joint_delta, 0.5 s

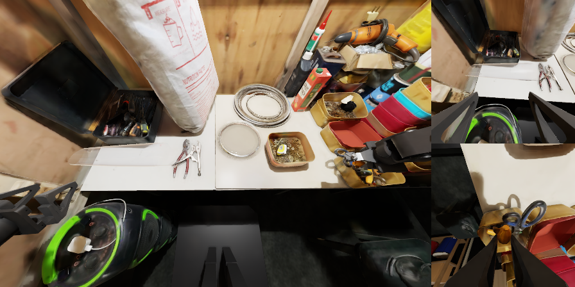R joints -35 82 62 -95 -17 55 38, 389 -524 128, 9 -24 -97, 99 -4 10, 23. L joints -46 -16 57 131 54 -21 -50, 283 424 249, 83 5 -55, 6 -100 0, 88. Torso joints 20. Base. Camera 218 28 576, 50 -1 -87, -1 -100 0

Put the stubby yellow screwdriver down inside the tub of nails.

R462347462531258403752494 L500500500500500500500501 B500500500
